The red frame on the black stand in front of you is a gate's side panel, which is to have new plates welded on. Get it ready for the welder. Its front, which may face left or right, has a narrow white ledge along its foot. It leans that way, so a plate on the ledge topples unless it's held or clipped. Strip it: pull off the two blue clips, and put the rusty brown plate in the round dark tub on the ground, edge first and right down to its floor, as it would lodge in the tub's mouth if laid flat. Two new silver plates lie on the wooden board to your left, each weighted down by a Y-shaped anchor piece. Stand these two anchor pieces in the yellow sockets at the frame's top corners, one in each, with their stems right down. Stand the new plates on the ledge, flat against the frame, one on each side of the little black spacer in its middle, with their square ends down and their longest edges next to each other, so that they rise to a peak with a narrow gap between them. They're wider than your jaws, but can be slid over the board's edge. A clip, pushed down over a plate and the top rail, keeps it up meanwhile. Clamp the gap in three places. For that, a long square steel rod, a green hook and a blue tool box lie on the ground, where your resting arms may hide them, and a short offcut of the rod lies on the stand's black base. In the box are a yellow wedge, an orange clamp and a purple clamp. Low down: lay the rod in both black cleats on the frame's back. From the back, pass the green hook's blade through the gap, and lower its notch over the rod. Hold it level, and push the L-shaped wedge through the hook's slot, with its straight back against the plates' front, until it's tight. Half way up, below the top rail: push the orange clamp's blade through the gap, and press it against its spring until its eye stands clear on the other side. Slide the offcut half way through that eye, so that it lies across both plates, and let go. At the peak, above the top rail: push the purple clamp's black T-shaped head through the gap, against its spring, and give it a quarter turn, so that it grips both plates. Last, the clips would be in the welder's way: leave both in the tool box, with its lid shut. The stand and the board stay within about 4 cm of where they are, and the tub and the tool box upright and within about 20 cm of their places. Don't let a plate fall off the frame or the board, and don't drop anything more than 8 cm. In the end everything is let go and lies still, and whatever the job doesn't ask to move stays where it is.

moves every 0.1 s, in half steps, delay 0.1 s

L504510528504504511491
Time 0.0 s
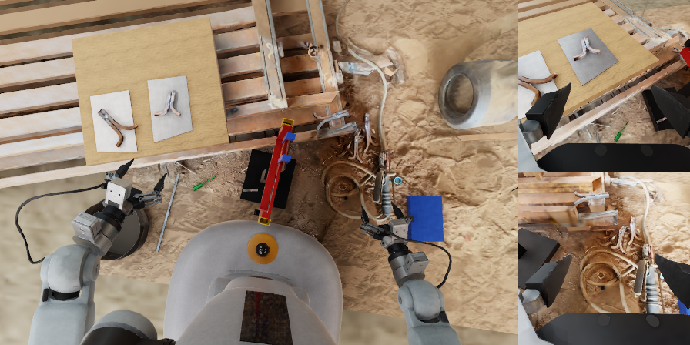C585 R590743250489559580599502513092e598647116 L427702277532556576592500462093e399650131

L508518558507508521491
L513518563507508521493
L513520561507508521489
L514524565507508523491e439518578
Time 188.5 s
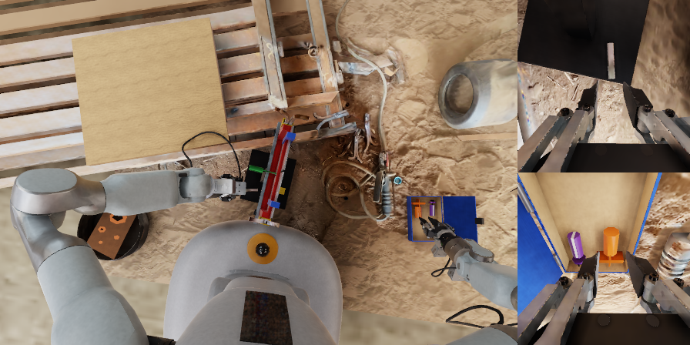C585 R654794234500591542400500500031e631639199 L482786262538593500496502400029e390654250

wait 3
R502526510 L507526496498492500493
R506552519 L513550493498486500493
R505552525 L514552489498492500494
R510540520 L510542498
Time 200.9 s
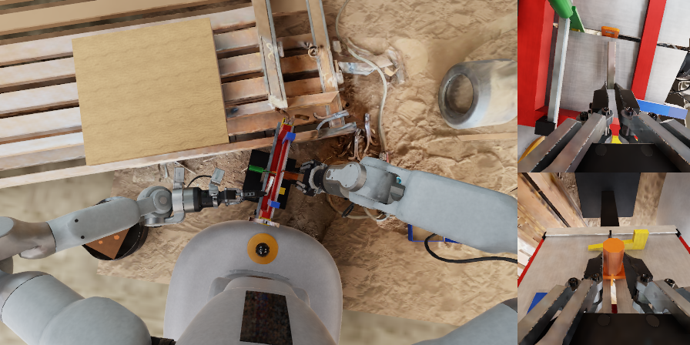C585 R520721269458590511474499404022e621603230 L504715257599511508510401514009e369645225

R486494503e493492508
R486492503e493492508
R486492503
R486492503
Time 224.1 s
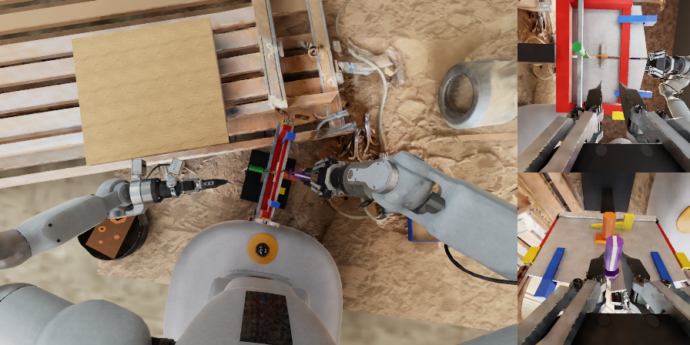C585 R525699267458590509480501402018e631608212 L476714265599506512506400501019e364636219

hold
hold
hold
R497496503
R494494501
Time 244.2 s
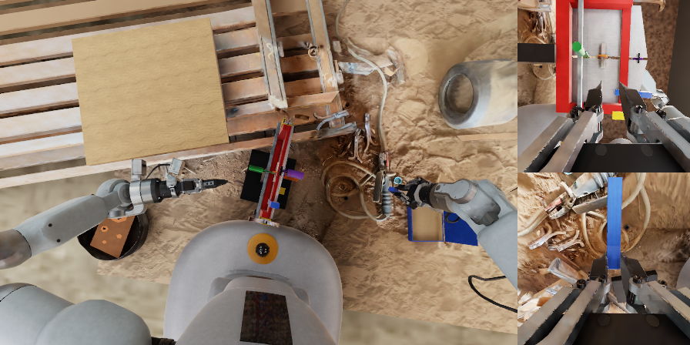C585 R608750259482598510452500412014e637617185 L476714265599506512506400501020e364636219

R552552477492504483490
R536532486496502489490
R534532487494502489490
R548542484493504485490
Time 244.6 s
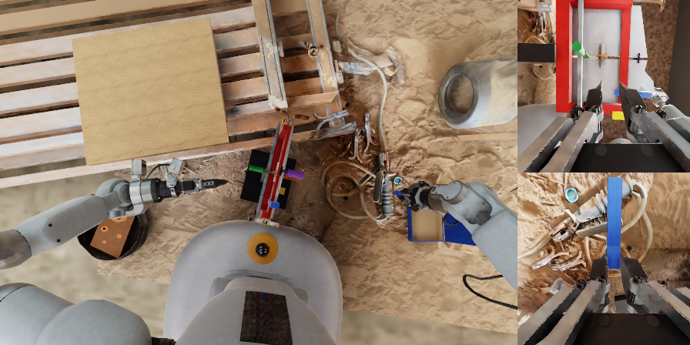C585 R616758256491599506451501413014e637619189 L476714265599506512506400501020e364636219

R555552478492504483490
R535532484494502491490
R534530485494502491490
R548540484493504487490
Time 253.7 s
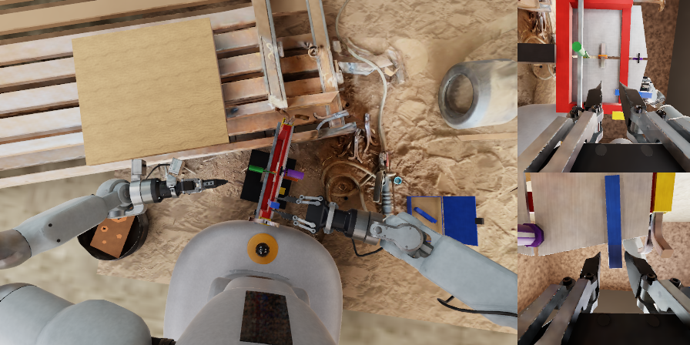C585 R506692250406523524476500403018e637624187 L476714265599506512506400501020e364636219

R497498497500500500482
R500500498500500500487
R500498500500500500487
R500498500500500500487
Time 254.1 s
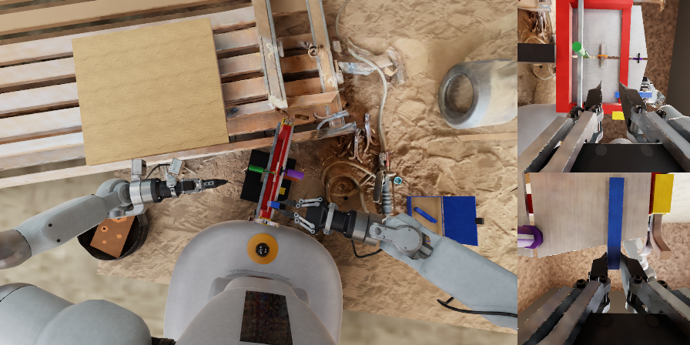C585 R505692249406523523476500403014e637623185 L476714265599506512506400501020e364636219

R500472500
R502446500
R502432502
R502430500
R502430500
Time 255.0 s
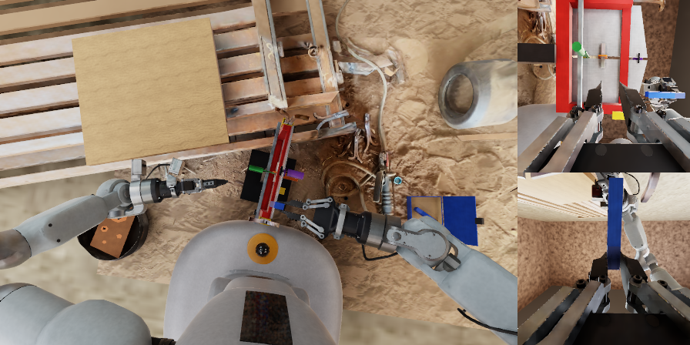C585 R506672249406523524476500403014e637615173 L476714265599506512506400501020e364636219

hold
R527500490499500494490
R555500478497502486490
R569496479498506482490
R538494488500502490490
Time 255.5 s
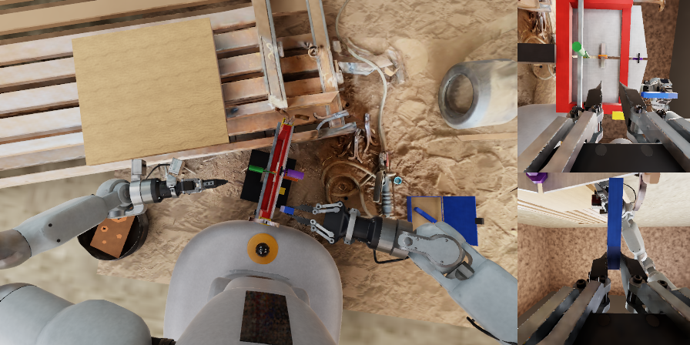C585 R516672245408532524475500403014e636612164 L476714265599506512506400501020e364636219

R536514494498504492490
R549534492495506487490
R560542491495508485490
R554546495495508487490
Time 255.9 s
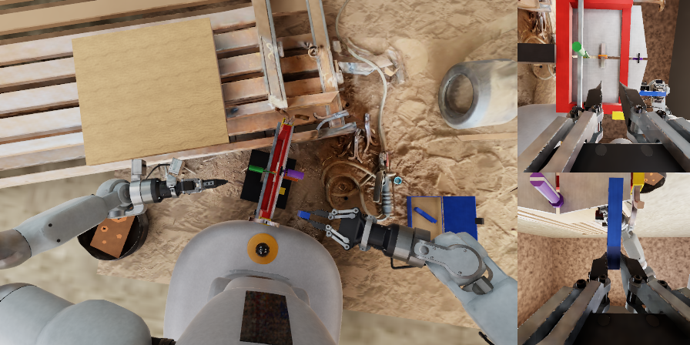C585 R524677243412539526472501404014e633608155 L476714265599506512506400501020e364636219

R553554497495508487490
R552558495493508485490
R535536499494506491490e497484497
R535536499496506491490e498484500
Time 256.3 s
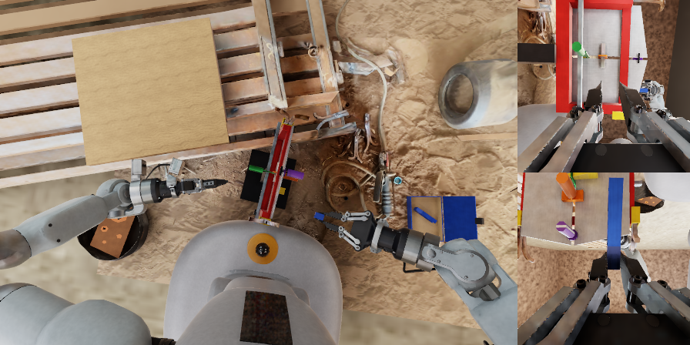C585 R533687243417548528467500405014e632606151 L476714265599506512506400501020e364636219

R542546497496508489490
R552556495493510487490
R534538497496506491490
R534538497496506491490
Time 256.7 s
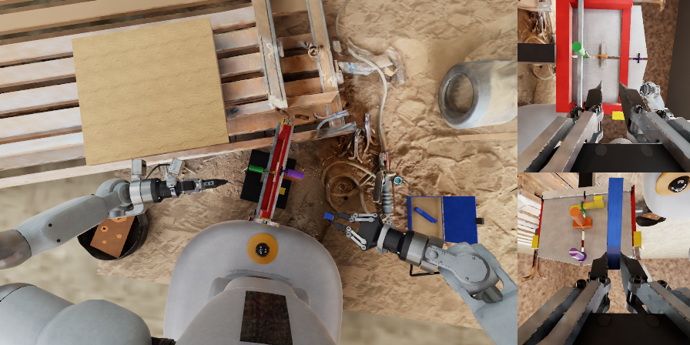C585 R541695242422555531463500407014e631604150 L476714265599506512506400501020e364636219

R544548495496506489490
R554558495493508485490
R536538496494506491490
R534536495496506491490
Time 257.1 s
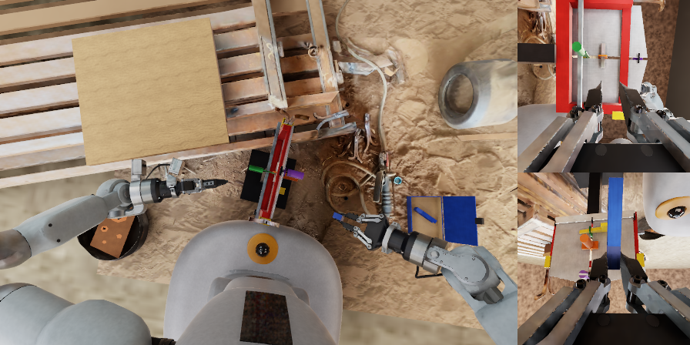C585 R549704241428562532460500409014e631603150 L476714265599506512506400501020e364636219

R544548495496508489490
R554558493493508487490
R536538494494506491490e503492514
R534538497496506491490e505492515
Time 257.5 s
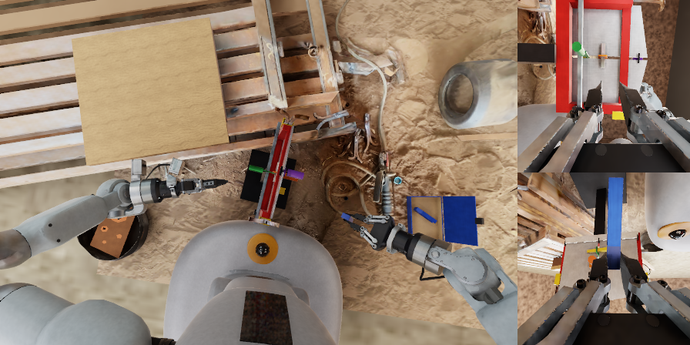C585 R557713240434568533455500411014e632603151 L476714265599506512506400501020e364636219

R542548495495506487490
R552558493493508485490
R534536495494506493490
R534538495496504491490
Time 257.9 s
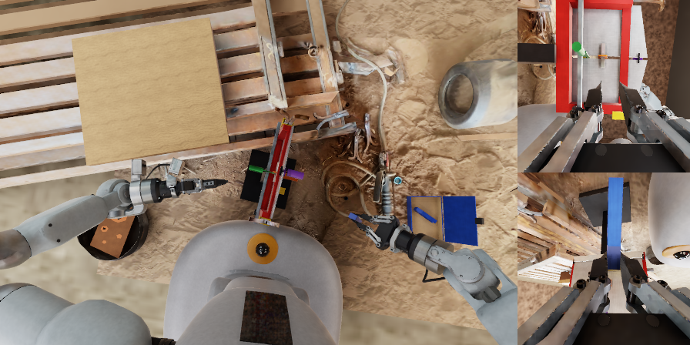C585 R565721240441574534452501413014e632602154 L476714265599506512506400501020e364636219

R544548495495506487490
R551558491493508487490
R533538493494506493490
R535538492494506491490
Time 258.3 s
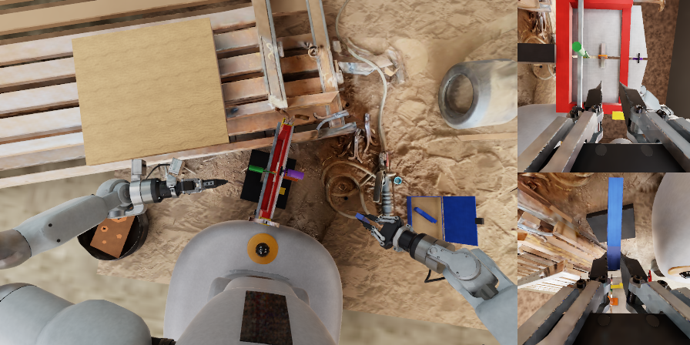C585 R572730239449579533448502415014e633604156 L476714265599506512506400501020e364636219

R544548495495506487490
R551558491495508485490
R533538493496506491490
R533538491494504491490
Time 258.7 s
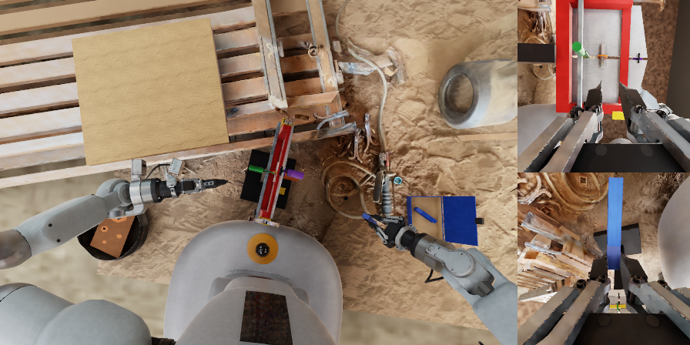C585 R580739238457584533444504417014e634606159 L476714265599506512506400501020e364636219

R546548494493506487490
R554556493493508485490
R535536492496504491490
R535536491496504491490
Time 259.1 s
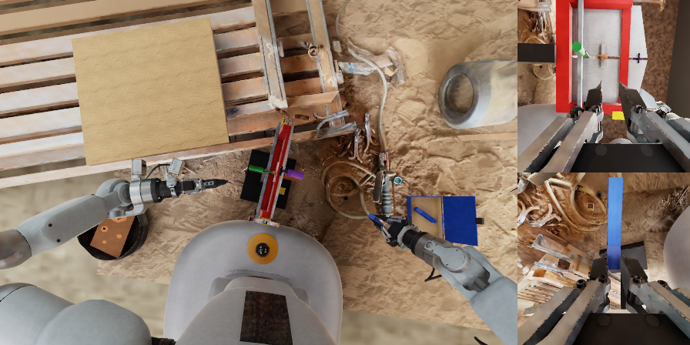C585 R588747238465588532442506419014e635609163 L476714265599506512506400501020e364636219

R547546492493506487490
R555554490491506486490
R536534494494504491490
R537534492494502491490
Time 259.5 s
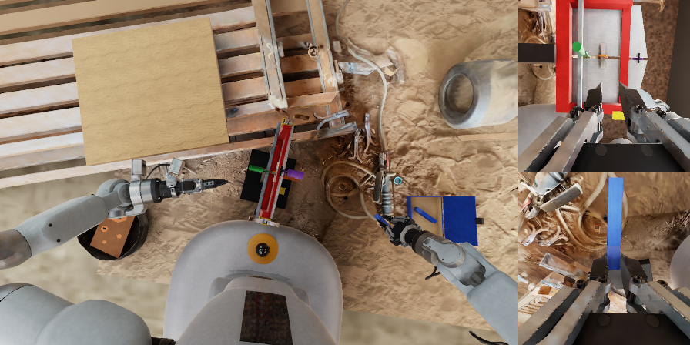C585 R597756237474592529440508421014e636612167 L476714265599506512506400501020e364636219

R551544491491504488490
R561550489490504484490
R539532492494502489490
R539530492492502490490
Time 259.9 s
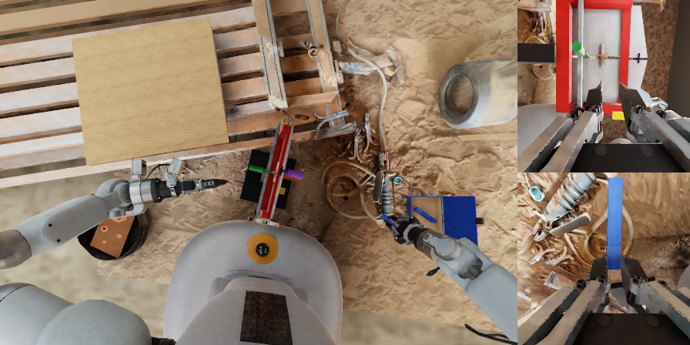C585 R605763236481595525439509421014e637615171 L476714265599506512506400501020e364636219

R553540491489502486490
R561546491488502484490
R541530491492502490490
R541528489490500490490
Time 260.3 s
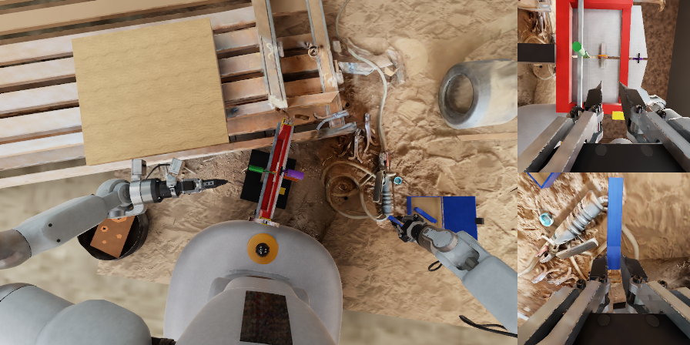C585 R615770234490598518439509422014e637620175 L476714265599506512506400501020e364636219

R555536488487500486490
R566540492486500484490e497534517
R544524495492500490490e497524505
R545524492492500490490
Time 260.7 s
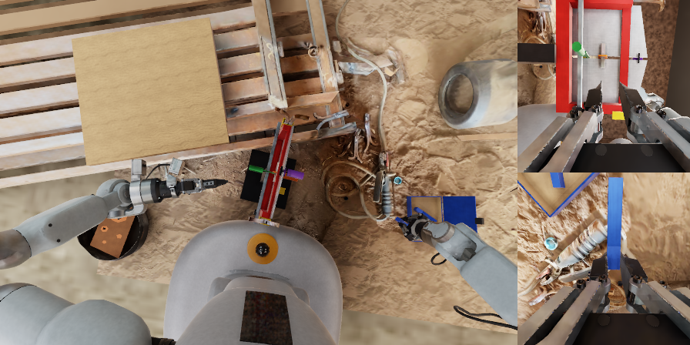C585 R624776233499599510440507421014e637625179 L476714265599506512506400501020e364636219

R559532489487498486490
R570538491484500483490
R546522494489500488490
R544522495490500490490
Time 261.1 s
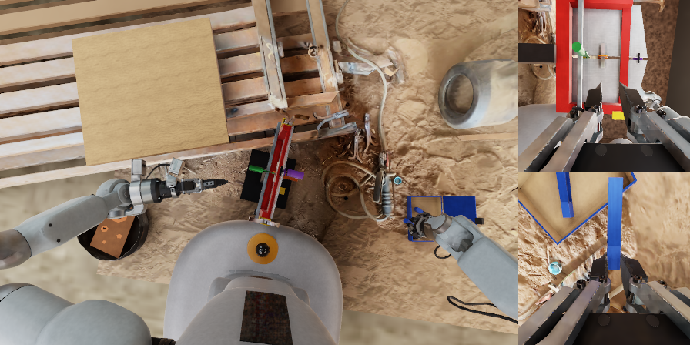C585 R634782231507600501441505419014e636630184 L476714265599506512506400501020e364636219

R559530489485500485490
R572536491484498483490
R546522496492498490490
R550524493489500488490e491518545
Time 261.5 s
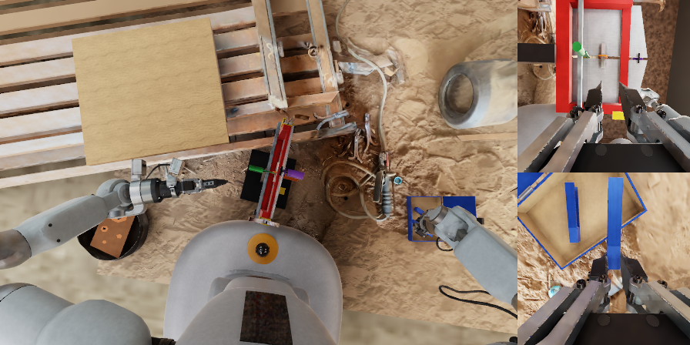C585 R644788230516598493442503418014e634636191 L476714265599506512506400501020e364636219

R557536490487500486490e484528561
R558538496486498484490
R543522493492500490490
R524524497497500495490
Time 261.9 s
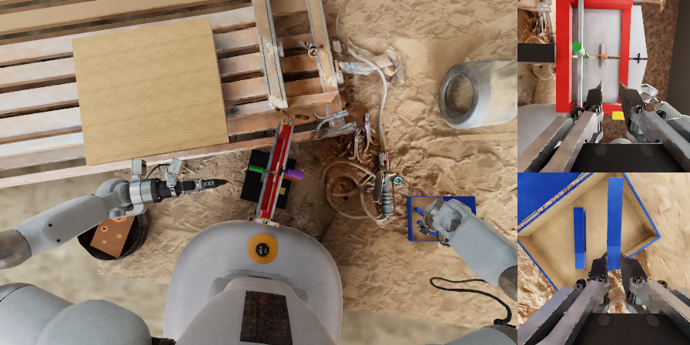C585 R653794229524596485443501418014e631641199 L476714265599506512506400501020e364636219

R513532493
R505534495e483522534
R507526496e485516534
R516518499
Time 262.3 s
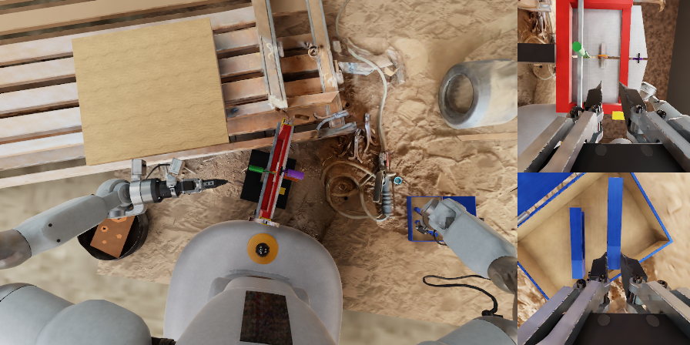C585 R653800228524596484443501418014e628645203 L476714265599506512506400501020e364636219

R512514499498500498490
R507514496
R505514497
R505514495
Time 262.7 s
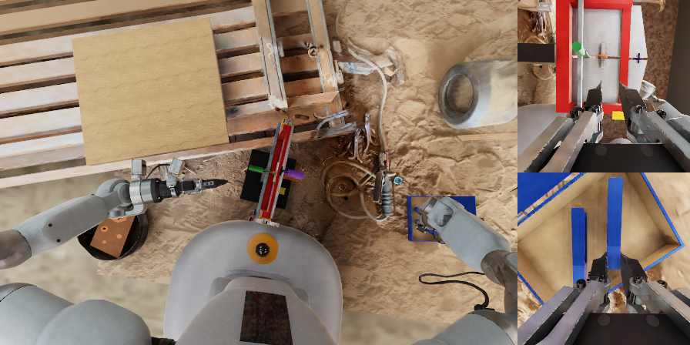C585 R655803228524596484443500418014e626648206 L476714265599506512506400501020e364636219

R503514497
R503510497
R504504499
R504500499e498498509
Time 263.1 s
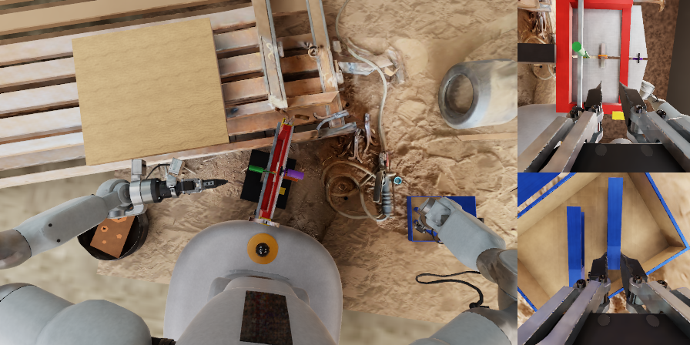C585 R655805228524595483443500418014e625649207 L476714265599506512506400501020e364636219

Re498498509
hold
hold
hold
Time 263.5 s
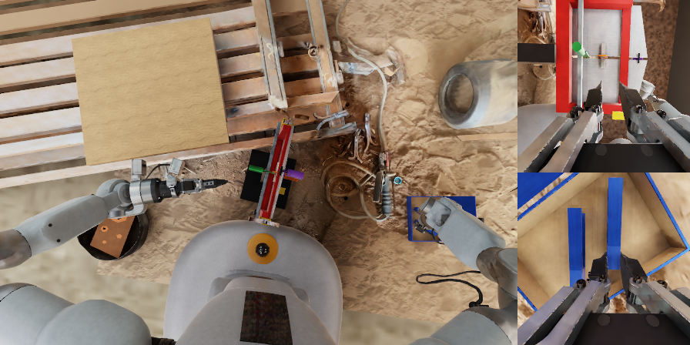C585 R655805228524596483443500418014e625649207 L476714265599506512506400501020e364636219

hold
hold
hold
hold
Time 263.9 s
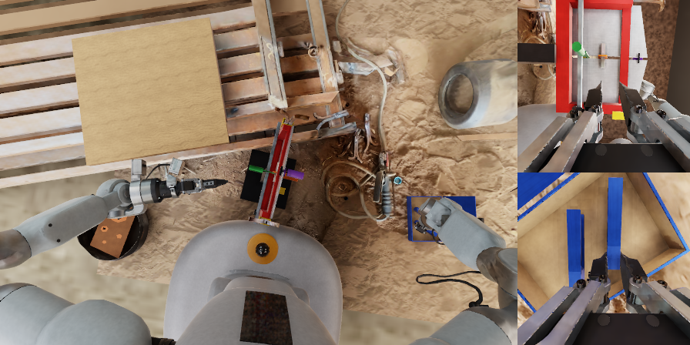C585 R655805228525595483443500418014e625649208 L476714265599506512506400501020e364636219

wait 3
R500500500500500498515
R500500500500500498515
R498500498500500500512
R498500498500500500505
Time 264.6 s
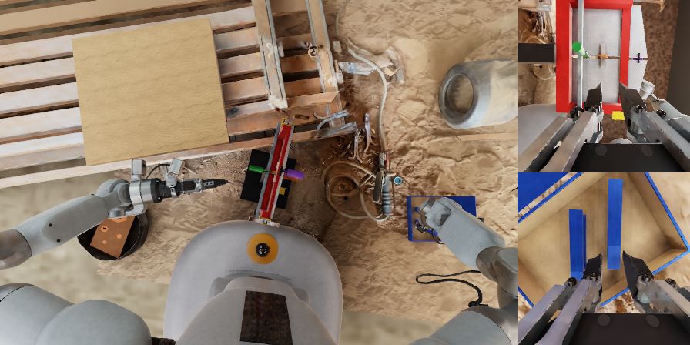C585 R655805228525595483443501418026e625649208 L476714265599506512506400501020e364636219

hold
hold
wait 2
R495472503
R486446509
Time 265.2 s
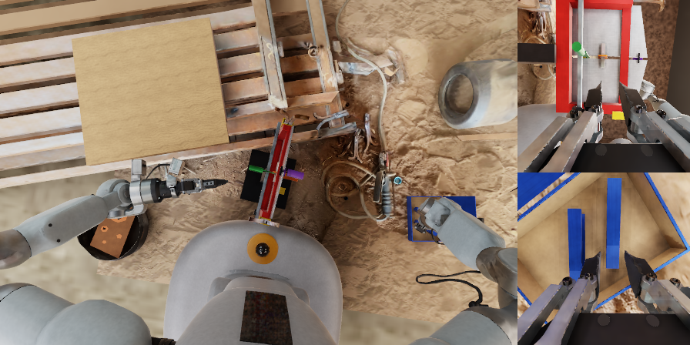C585 R655803228526595483443501418028e627646206 L476714265599506512506400501020e364636219

R501430512504508499500
R512428510508516500500
R538422506514524497505
R550420506516530497505
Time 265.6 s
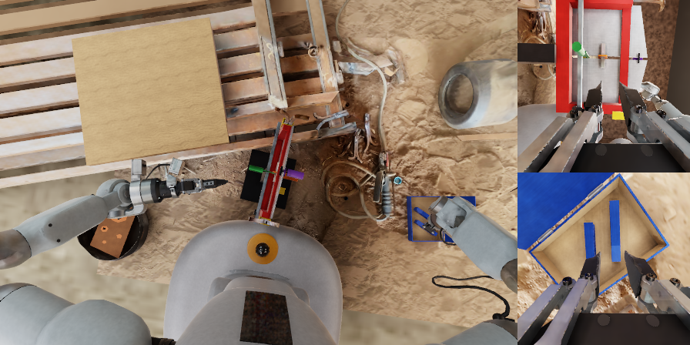C585 R659788229526596485434506425029e632635199 L476714265599506512506400501020e364636219

R554422505516532497507
R555424507515532495500
R549432508517530494505
R545440511518530496500
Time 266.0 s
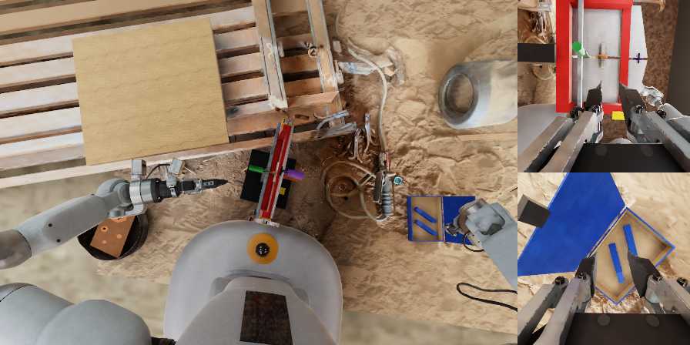C585 R670773230526596490419516444036e636626188 L476714265599506512506400501020e364636219

R542452507516532497500
R541458510515532495500
R536466507515530495500
R532472505515530495500
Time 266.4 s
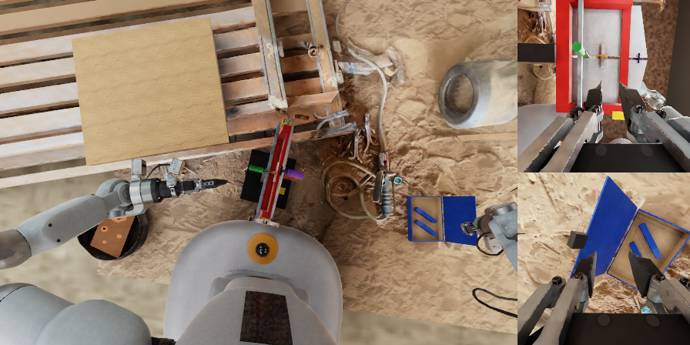C585 R679764231527596495409524467038e637621182 L476714265599506512506400501020e364636219

R529478504513532495505
R529480504513532495505
R534478505515532493505
R535476501513532493500
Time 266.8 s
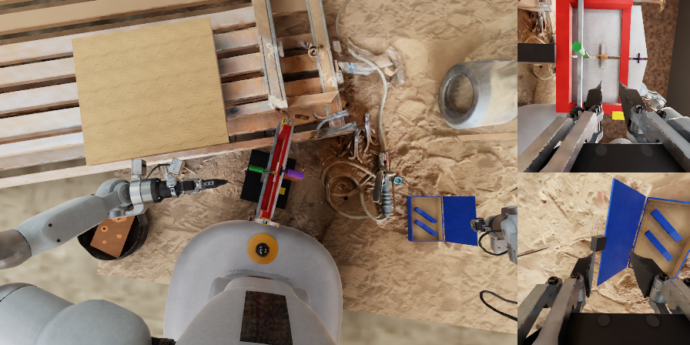C585 R684759232530595498405530493042e637620179 L476714265599506512506400501020e364636219

R520486500507516496500
R508496500
hold
hold
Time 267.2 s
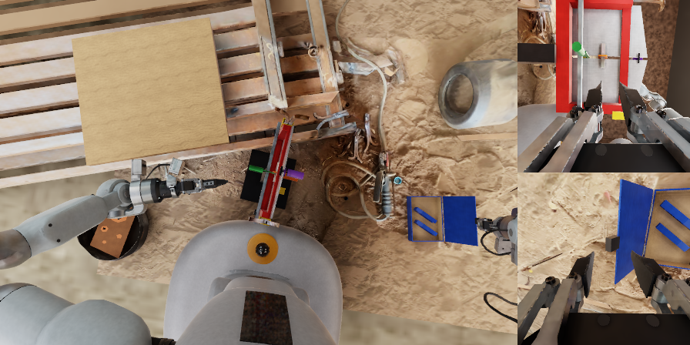C585 R687758232532595499405532501043e637620178 L476714265599506512506400501020e364636219

hold
R505524503
R508546507
R513550501
R518542496
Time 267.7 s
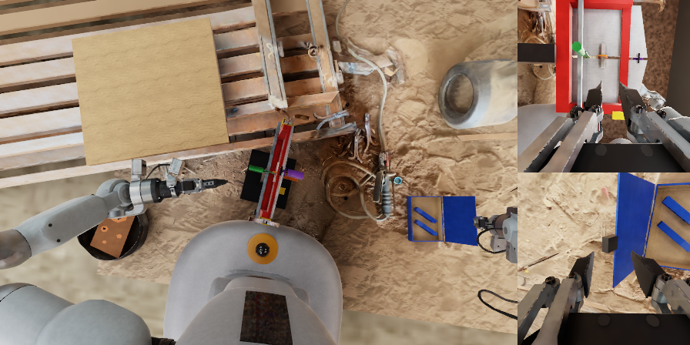C585 R687765234531595500405531500044e637623182 L476714265599506512506400501020e364636219

R519538494
R515540495
R511524496
R507506494
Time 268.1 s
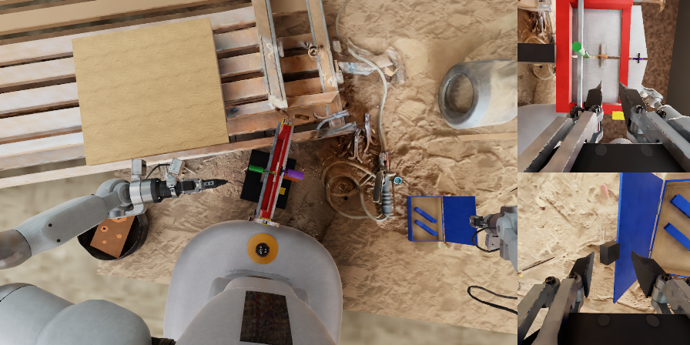C585 R690772233531595500405531500044e636627186 L476714265599506512506400501020e364636219

R496496499
R482494500
R467490501499500496500
R460486504501500494500
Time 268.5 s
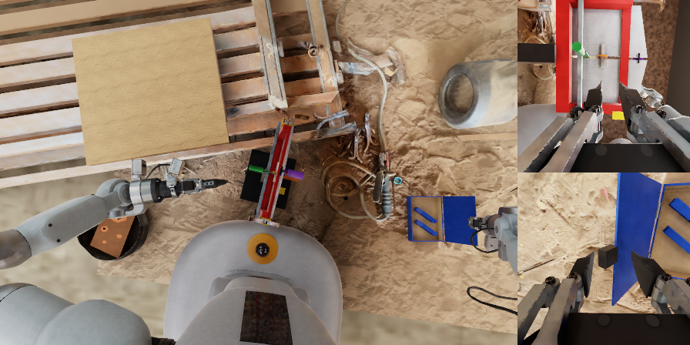C585 R688770232534594499406534501044e636626185 L476714265599506512506400501020e364636219

R446488505501500496500
R438490505501498496500
R426498506499498494500
R419506505498498492500
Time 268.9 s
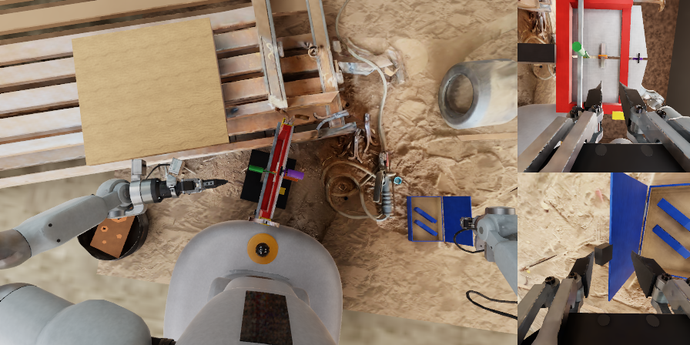C585 R679767232540592499408540501044e637625183 L476714265599506512506400501020e364636219

R415520506501498494500
R417530503501498494500
R441524502
R445530501500498498500
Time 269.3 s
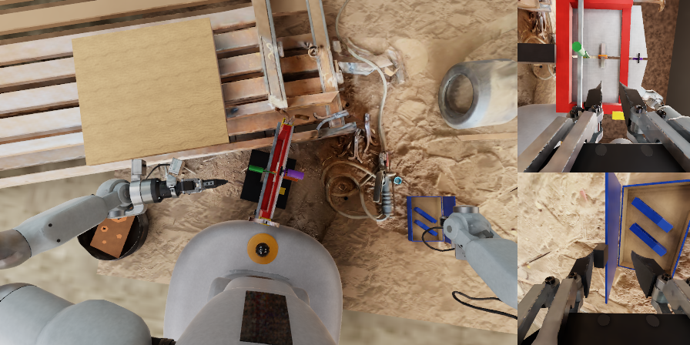C585 R664771233545590499410545501044e636628185 L476714265599506512506400501020e364636219

R449538499498500492500
R442542498499498494500
R451548500499498496500
R462554496498500492500
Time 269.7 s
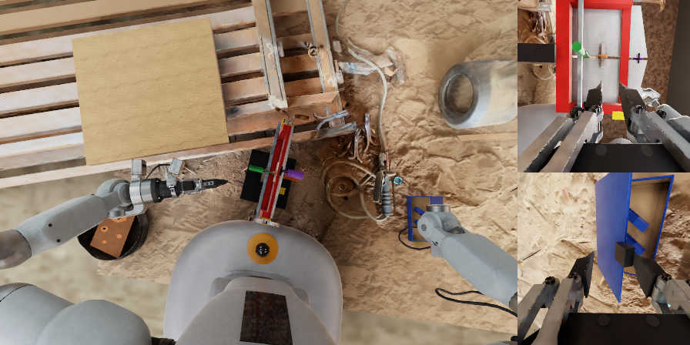C585 R655779233549587499413549501044e634635191 L476714265599506512506400501020e364636219

R473542498499500494500
R481542498499500494500
R491546498500500492500
R489538498
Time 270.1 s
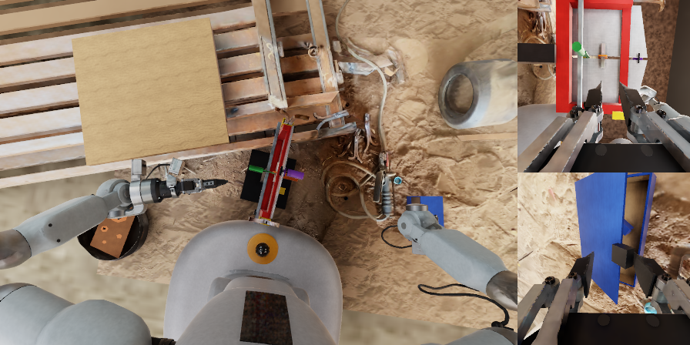C585 R649788234553585500415553501044e630644196 L476714265599506512506400501020e364636219

R497530497499500496500
R502530498499500494500
R502526498
R503522497499500496500
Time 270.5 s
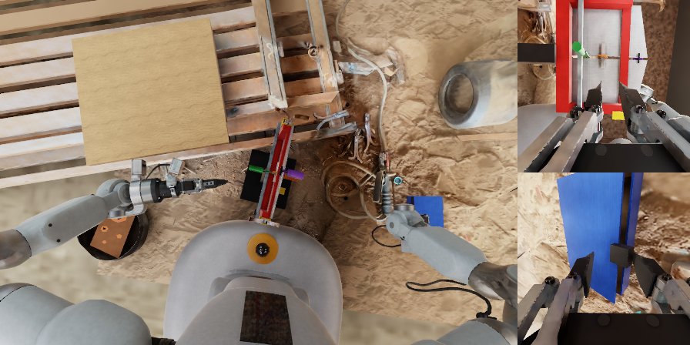C585 R647794233555584499416555500044e627650200 L476714265599506512506400501020e364636219

R503520497501500496500
R505518497
R506512499
R506510499499500496500
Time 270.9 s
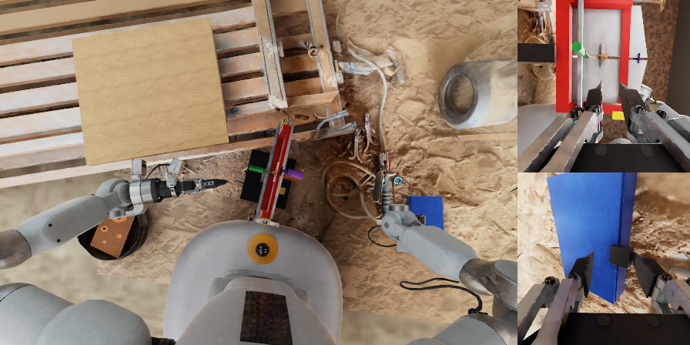C585 R647798233556583500417556500044e625653201 L476714265599506512506400501020e364636219

R504510499
R504510499
R500508498
R496508499
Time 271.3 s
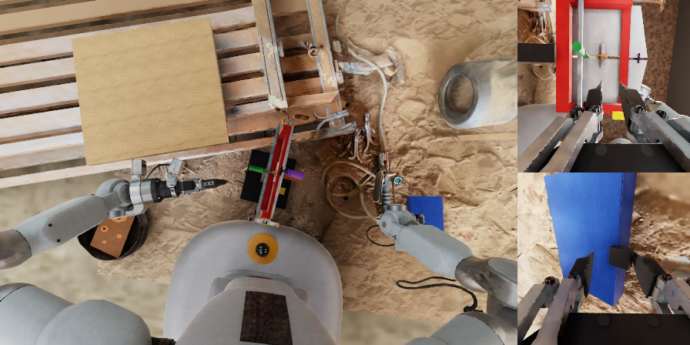C585 R647800233557582499418557500044e624655202 L476714265599506512506400501020e364636219

R498506498
R500502500
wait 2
R482472500
R461442500
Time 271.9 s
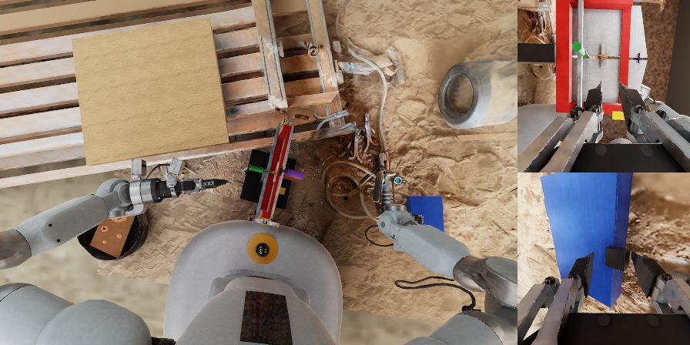C585 R646798232558581499419558500044e625654201 L476714265599506512506400501020e364636219

R448424505
R448418507
R452412506
R450408507
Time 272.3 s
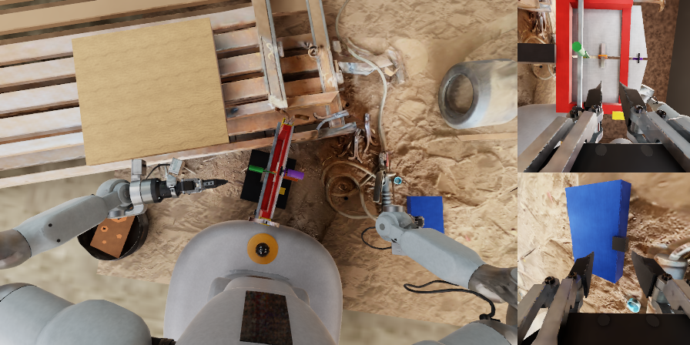C585 R638781232558581499419558500044e629646198 L476714265599506512506400501020e364636219

R467446507
R483484508
hold
hold
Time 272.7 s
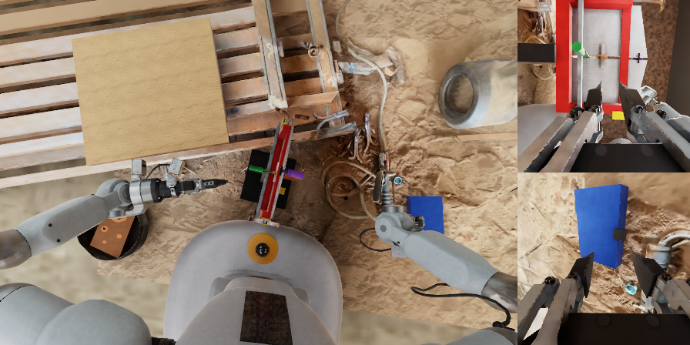C585 R634775233557582499418557500044e631642195 L476714265599506512506400501020e364636219

hold
hold
hold
hold
